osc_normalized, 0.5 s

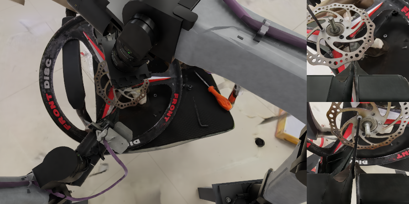R 277 40 684, 38 28 -88, 28 -94 -18, 3. L 251 67 583, 82 -57 -5, -51 -69 -51, 2. Camera 57 3 1044, 42 -8 -90, -9 -99 5

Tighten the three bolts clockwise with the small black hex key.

[-0.003, 0.037, 0.032, 0.211, 0.117, -0.396, 1.00, 0.000, 0.000, 0.000, 0.000, 0.000, 0.000, 0.96]
